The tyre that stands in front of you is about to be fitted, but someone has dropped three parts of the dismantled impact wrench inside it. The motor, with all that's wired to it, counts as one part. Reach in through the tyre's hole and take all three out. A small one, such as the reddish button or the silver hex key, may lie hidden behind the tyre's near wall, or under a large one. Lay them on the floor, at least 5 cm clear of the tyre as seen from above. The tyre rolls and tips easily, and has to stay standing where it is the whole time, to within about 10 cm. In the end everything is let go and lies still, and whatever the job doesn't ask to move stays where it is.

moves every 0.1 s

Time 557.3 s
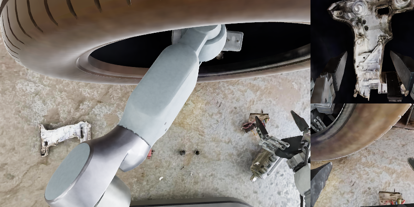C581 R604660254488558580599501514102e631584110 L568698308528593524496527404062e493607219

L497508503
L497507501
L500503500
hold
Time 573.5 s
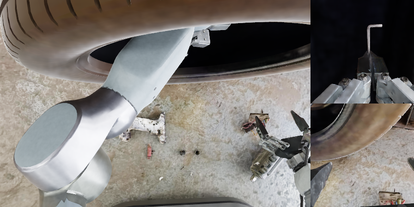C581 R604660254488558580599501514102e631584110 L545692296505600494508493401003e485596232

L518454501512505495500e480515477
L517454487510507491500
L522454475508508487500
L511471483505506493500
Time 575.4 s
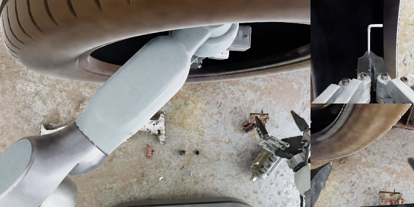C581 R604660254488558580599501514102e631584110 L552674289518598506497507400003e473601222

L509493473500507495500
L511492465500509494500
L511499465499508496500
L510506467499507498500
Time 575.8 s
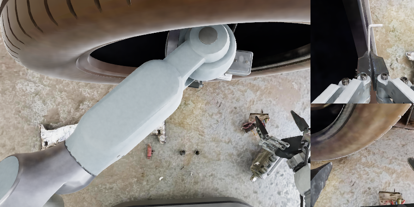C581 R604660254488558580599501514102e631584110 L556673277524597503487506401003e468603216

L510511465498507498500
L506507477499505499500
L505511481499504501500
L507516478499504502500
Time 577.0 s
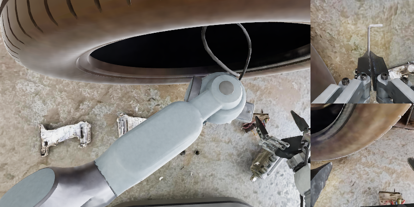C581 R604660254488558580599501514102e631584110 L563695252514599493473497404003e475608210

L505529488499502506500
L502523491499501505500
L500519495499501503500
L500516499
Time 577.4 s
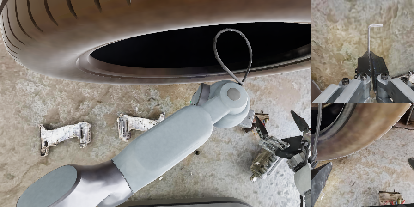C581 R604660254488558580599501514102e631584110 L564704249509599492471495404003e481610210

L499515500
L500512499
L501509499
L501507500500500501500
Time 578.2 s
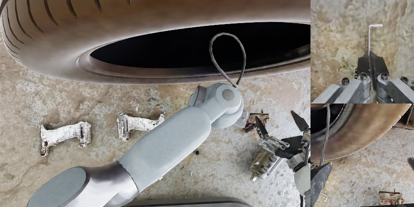C581 R604660254488558580599501514102e631584110 L563711249507599492471495404003e484611208

hold
Le504502497
Le504502497
hold
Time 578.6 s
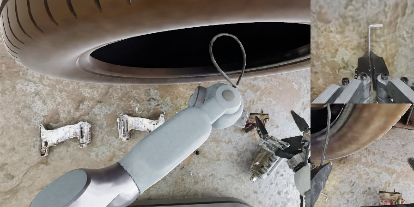C581 R604660254488558580599501514102e631584110 L564712249507599492471495404003e485612207

hold
hold
L500500501500500500520
L500500501500500500520
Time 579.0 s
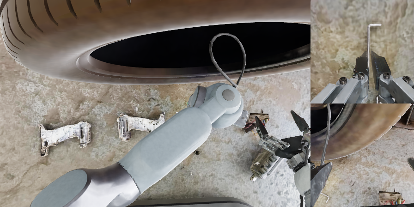C581 R604660254488558580599501514102e631584110 L564712249507599492471495404012e485612207

L500500501500500500515
L500499500500500500505
hold
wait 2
L500481502
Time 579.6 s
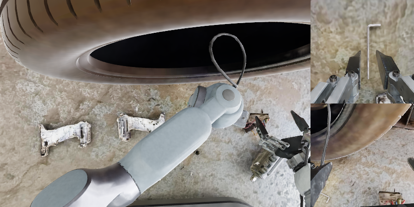C581 R604660254488558580599501514102e631584110 L564710248507599491471494404022e484611208

L499462502499501499500
L502450503499504495500
L502448500499505492500
L502448499498506492500
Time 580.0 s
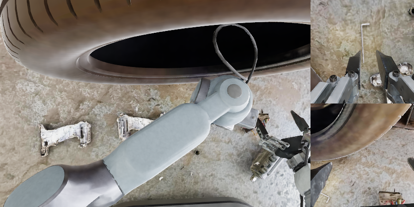C581 R604660254488558580599501514102e631584110 L563692247513598488466493406022e476608211

L502448499498506492500
L503468502500504495500
L501490502e493494507
Le496496505
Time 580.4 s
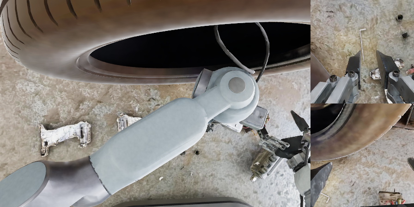C581 R604660254488558580599501514102e631584110 L564681247518597486462494408022e472606213

L498500501
hold
hold
hold
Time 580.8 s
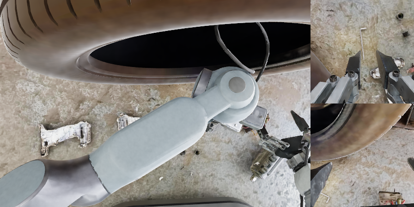C581 R604660254488558580599501514102e631584110 L564681247518597486461494408022e472605214

hold
hold
hold
hold
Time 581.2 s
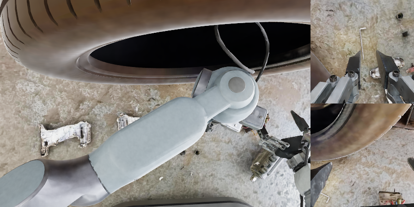C581 R604660254488558580599501514102e631584110 L564681247518597486461494408022e471605214

hold
hold
hold
hold
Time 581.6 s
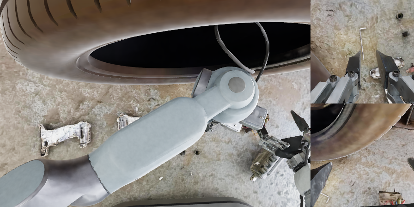C581 R604660254488558580599501514102e631584110 L564681247518597486461494408022e471605214

hold
hold
hold
hold
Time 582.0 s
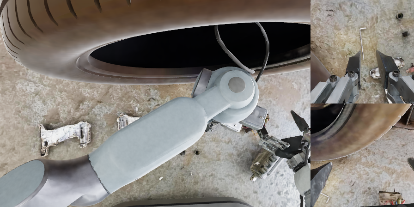C581 R604660254488558580599501514102e631584110 L564681247518597486461494408022e471605214

done
